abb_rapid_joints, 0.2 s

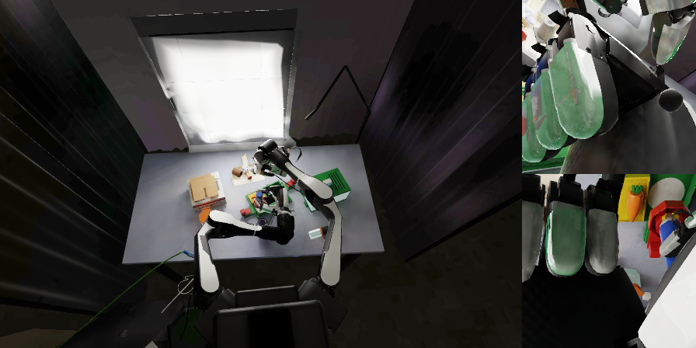R joints -2 -104 115 2 -65 -110, 529 -102 153, -59 -39 -71, -44 -58 68, 71, tips 46 119 72, 47 24 77, 23 73 8, 36 71 -7, 49 71 -22. L joints 28 -118 72 -76 -88 -137, 434 -5 135, 43 73 -53, 86 -51 1, 29, tips 28 -100 76, 27 -42 79, 18 -73 13, 35 -70 1, 50 -70 -13. Camera -133 8 1280, 51 -2 -86, -9 -100 -2
T_ROB_R: MoveAbsJ [-1.7,-103.8,115.1,2.1,-65.3,-110.4], vmax, fine, tool0;
T_ROB_R: g_MoveTo 70.5;
T_ROB_R: Set_thumb [45.7,118.6,72.2];
T_ROB_R: Set_index [46.9,23.7,76.7];
T_ROB_R: Set_middle [23.2,72.7,8.4];
T_ROB_R: Set_ring [36.4,71.4,-7.2];
T_ROB_R: Set_little [49.0,71.2,-21.6];
T_ROB_L: MoveAbsJ [28.3,-118.3,71.7,-76.2,-87.9,-137.2], vmax, fine, tool0;
T_ROB_L: g_MoveTo 29.3;
T_ROB_L: Set_thumb [27.7,-99.7,75.7];
T_ROB_L: Set_index [27.5,-42.2,79.1];
T_ROB_L: Set_middle [17.7,-73.1,12.5];
T_ROB_L: Set_ring [34.7,-70.1,1.3];
T_ROB_L: Set_little [50.5,-70.4,-13.2];

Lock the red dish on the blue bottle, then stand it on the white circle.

T_ROB_R: g_MoveTo 76.6;
T_ROB_R: Set_thumb [45.7,118.4,72.2];
T_ROB_R: Set_index [47.0,24.5,76.6];
T_ROB_R: Set_little [49.0,71.2,-21.7];
T_ROB_L: MoveAbsJ [28.4,-119.5,73.1,-75.9,-88.0,-137.5], vmax, fine, tool0;
T_ROB_L: g_MoveTo 0.0;
T_ROB_L: Set_thumb [27.6,-100.6,75.8];
